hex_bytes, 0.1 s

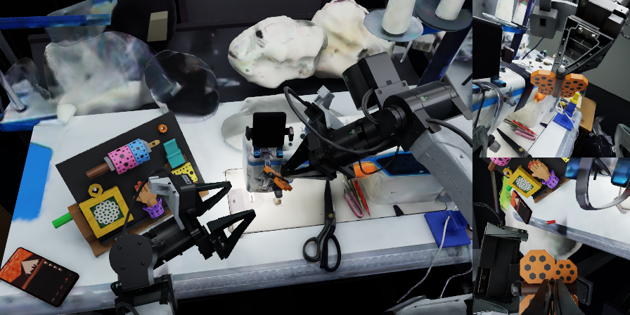R 89 531 354, -75 66 1, 66 75 12, 5. L -3 556 309, 85 -12 51, 43 -38 -82, 87. Camera 820, 0 81 58, 100 0 0

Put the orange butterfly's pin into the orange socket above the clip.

802804803800800800FFF7FE8228477CD80183C1D9
